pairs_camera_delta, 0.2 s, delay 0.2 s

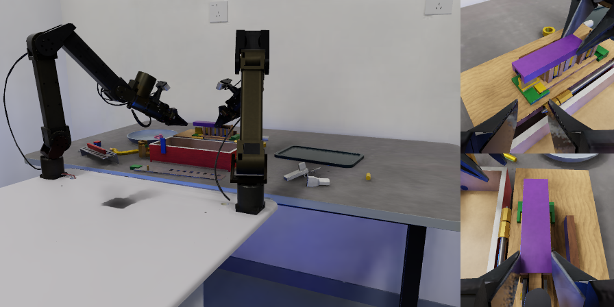R -36 -101 1403, -63 61 47, 42 -25 87, 28. L -163 -103 1399, 76 37 54, 49 21 -84, 28. Camera 371, -1 -97 -26

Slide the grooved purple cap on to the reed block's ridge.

R: position x=+17 y=+0 z=-10 rotation rx=+0.2 ry=-0.5 rz=+0.2 grip=-28 | L: position x=+0 y=+0 z=+0 rotation rx=+0.1 ry=-0.1 rz=+0.0 grip=-1
